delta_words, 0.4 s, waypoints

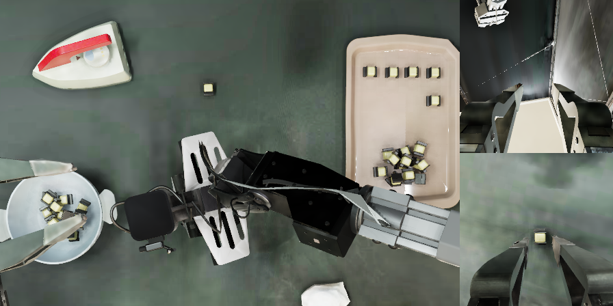R -57 829 -9, -45 88 -13, -28 0 96, 29. L -124 494 1, 92 -33 20, -21 0 98, 42. Camera 861, 0 100 7, 100 0 0

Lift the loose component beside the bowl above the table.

R left 3 down 13 near 2 tipaway 0 open 1 L tipaway 0 open 1
